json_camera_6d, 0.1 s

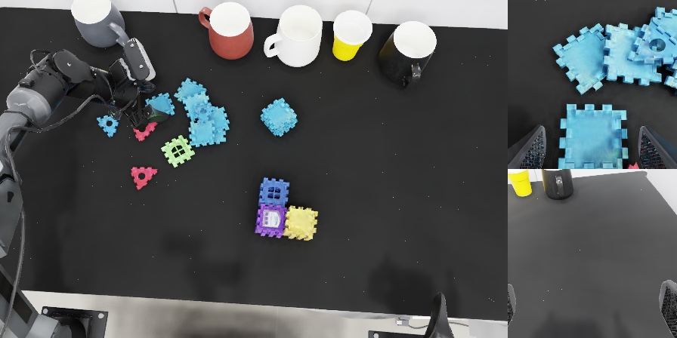R 301 191 566, 19 -72 67, 97 22 -5, 100. L -195 -134 845, 51 5 86, 42 86 -30, 65. Camera 798, 0 -28 -96
{"right": {"position": [0.301, 0.191, 0.566], "rotation": [0.112, -0.661, -0.742, 0.975, 0.218, -0.047], "gripper": 0.100}, "left": {"position": [-0.195, -0.134, 0.845], "rotation": [0.755, -0.511, -0.412, 0.418, 0.858, -0.300], "gripper": 0.065}}

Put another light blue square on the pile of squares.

{"right": {"position": [0.302, 0.191, 0.566], "rotation": [0.112, -0.661, -0.742, 0.975, 0.219, -0.048], "gripper": 0.100}, "left": {"position": [-0.192, -0.129, 0.859], "rotation": [0.757, -0.507, -0.412, 0.418, 0.861, -0.291], "gripper": 0.067}}
